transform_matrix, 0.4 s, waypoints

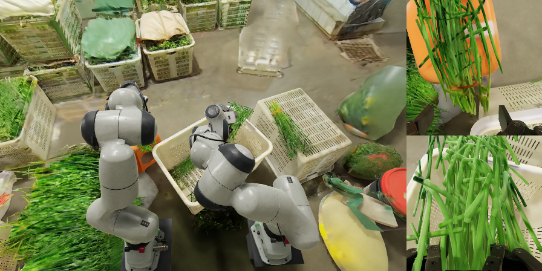R 562 -138 98, 35 -28 -89, -66 -75 -2, 53. L 599 361 93, 0 2 -100, 40 -92 -2, 87. Camera -186 37 1144, 56 -3 -83, -6 -100 0
right matrix: 0.670 -0.656 0.346 0.562 -0.592 -0.754 -0.284 -0.138 0.447 -0.015 -0.894 0.098; gripper: 0.053
left matrix: 0.916 0.400 -0.002 0.599 0.400 -0.916 0.017 0.361 0.005 -0.016 -1.000 0.093; gripper: 0.087

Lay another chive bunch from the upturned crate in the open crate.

right matrix: 0.572 -0.756 0.320 0.559 -0.651 -0.655 -0.384 -0.081 0.500 0.011 -0.866 0.087; gripper: 0.013
left matrix: 0.872 0.489 -0.004 0.622 0.489 -0.872 -0.001 0.388 -0.004 -0.001 -1.000 0.087; gripper: 0.088
